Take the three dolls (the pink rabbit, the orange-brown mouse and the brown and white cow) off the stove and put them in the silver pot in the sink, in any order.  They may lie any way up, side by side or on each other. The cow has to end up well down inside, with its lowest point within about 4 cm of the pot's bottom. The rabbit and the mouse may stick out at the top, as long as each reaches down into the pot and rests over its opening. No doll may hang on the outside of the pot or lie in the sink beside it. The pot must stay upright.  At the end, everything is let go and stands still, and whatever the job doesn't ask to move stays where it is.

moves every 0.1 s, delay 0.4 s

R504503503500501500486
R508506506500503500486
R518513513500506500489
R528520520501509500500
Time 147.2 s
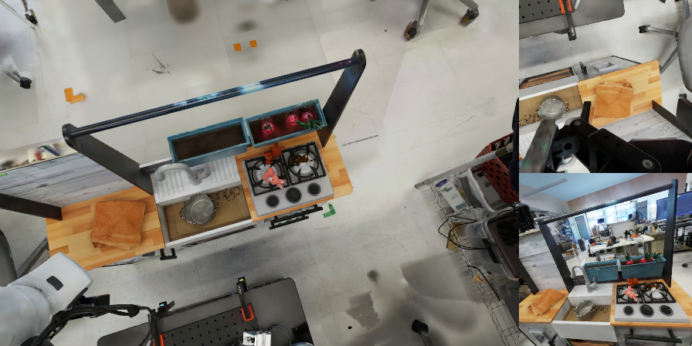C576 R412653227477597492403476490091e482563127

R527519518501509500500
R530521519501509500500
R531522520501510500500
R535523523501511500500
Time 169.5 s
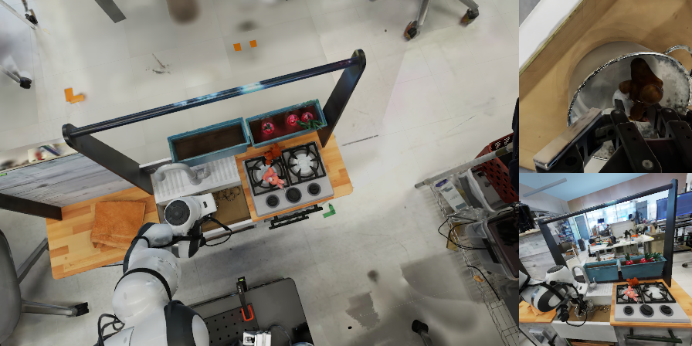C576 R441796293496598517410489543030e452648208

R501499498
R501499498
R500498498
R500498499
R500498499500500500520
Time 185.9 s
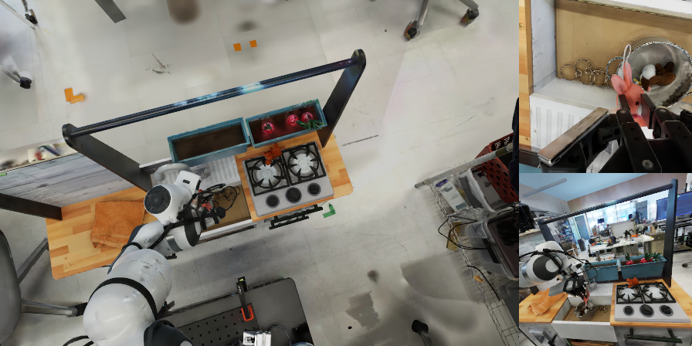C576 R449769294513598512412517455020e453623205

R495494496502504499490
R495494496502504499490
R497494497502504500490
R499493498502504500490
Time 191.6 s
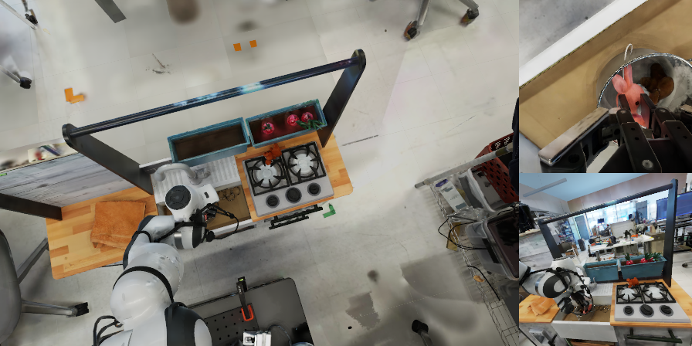C576 R446790288501600501403501526020e454641209

hold
hold
hold
hold
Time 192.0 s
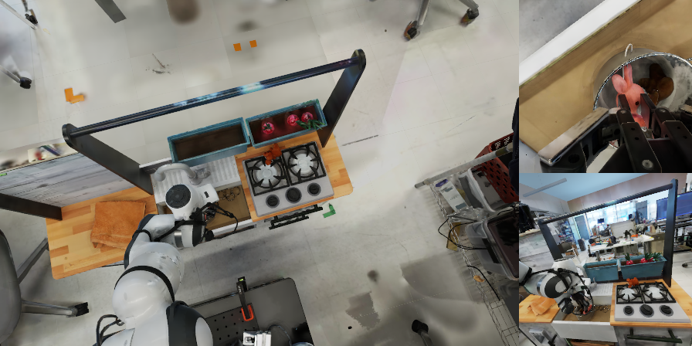C576 R445792289500600500404500527020e454643209

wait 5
R500499499500499500526
R500499499500499500526
R500499499500499500526
R501499499500499500518
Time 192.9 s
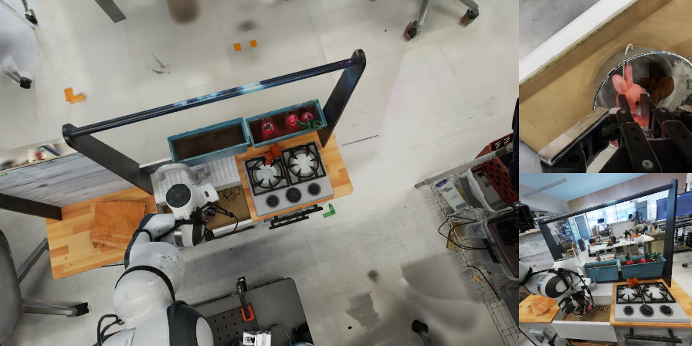C576 R445792289500600500404500528020e455643209

R501499499500499500508
hold
hold
hold
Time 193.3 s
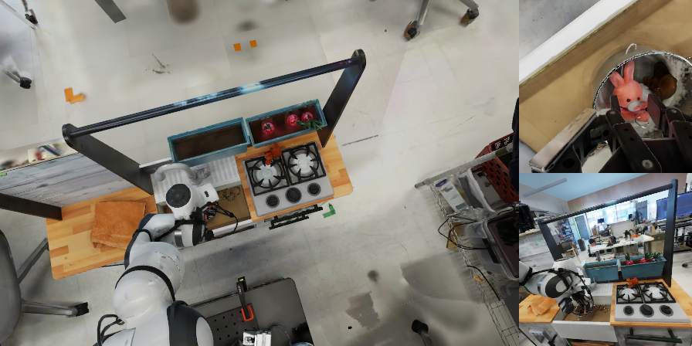C576 R445792289500600500404500528042e455643209

hold
hold
hold
hold
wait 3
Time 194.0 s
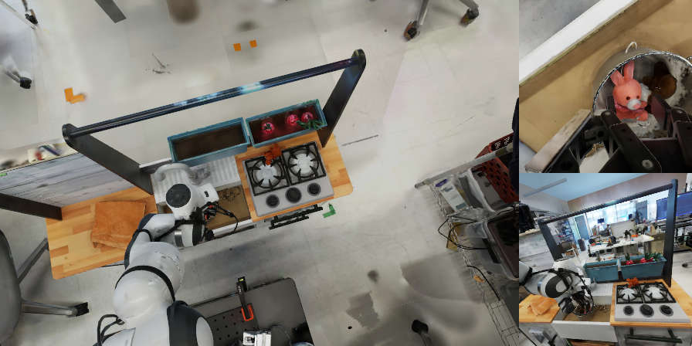C576 R445792289500600500404500527046e455643209

hold
hold
hold
hold
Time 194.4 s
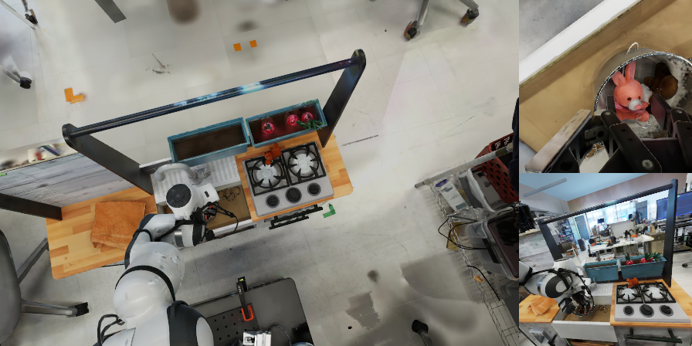C576 R446792289500600499404500527046e455643209

hold
R500495500
R500490500
R500475501
R500463500
R500446499
R500434497
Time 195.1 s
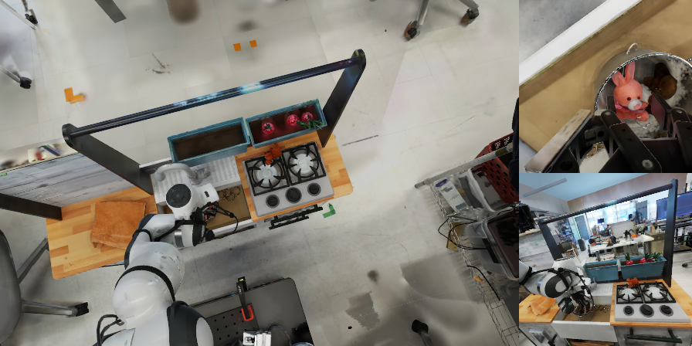C576 R445791289500600499404500527046e455641209

R505426496
R510423495500499498500
R527433502503497497540
R541444509506495496540
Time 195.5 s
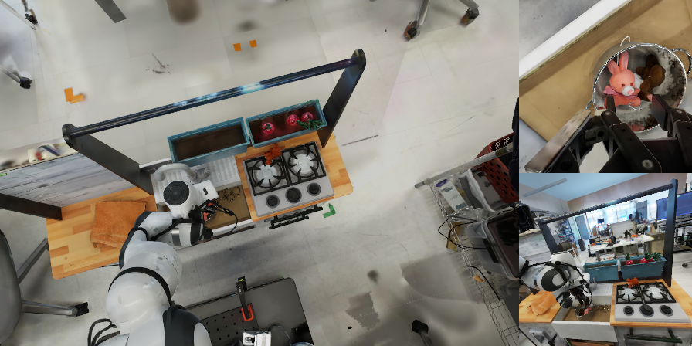C576 R445782291499600501404499527046e455634208

R549465514508494496539
R551482518509494496530
R548494520510494496521
R545499523510494496512
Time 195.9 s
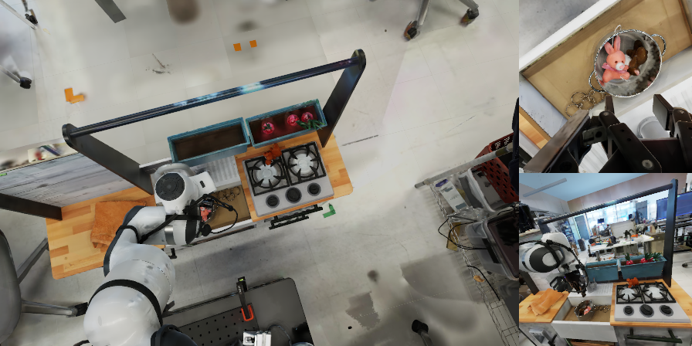C576 R448760293499600504403498525053e457618205

R542500525511494497500
R539500527511494498500
R540500529511494498500
R541501530511494497500
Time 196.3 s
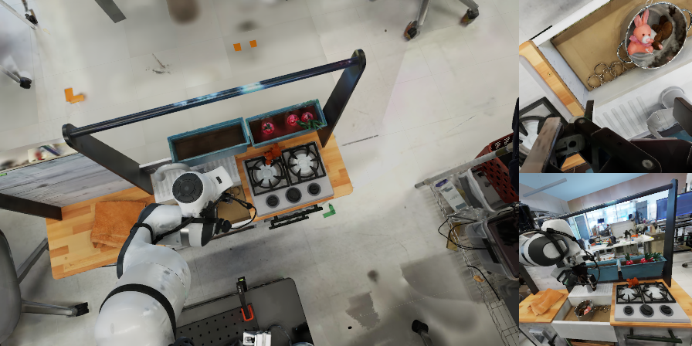C576 R463753298501599513402499520087e463611204

R541503530511494497500
R541504531511493497500
R540505533511493498500
R541505534511494498500
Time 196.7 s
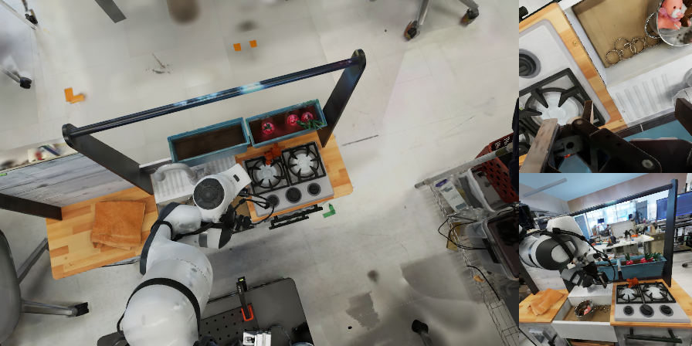C576 R476751304502597523401499514088e470612205

R542506537511494498500
R542506538511494498500
R538507536511495498500
R529508531509496498500
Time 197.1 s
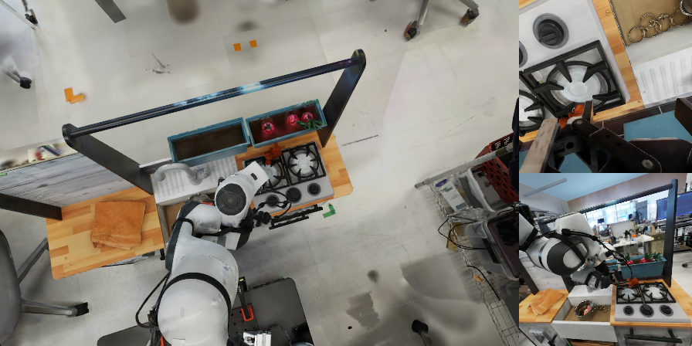C576 R488750310502594533400500507088e479613207

R525509528508497498500
R520509526507497499500
R518509525506497499500
R517509523506498499500
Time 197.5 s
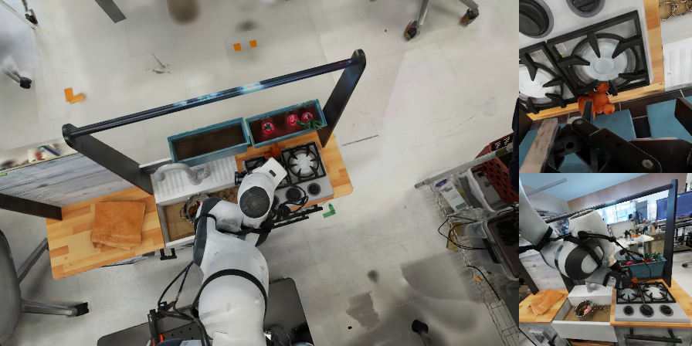C576 R500749317502591542400501501088e489616208

R517509521505499499500
R514509519505499499500
R510509516504499499500
R510509515503499499500
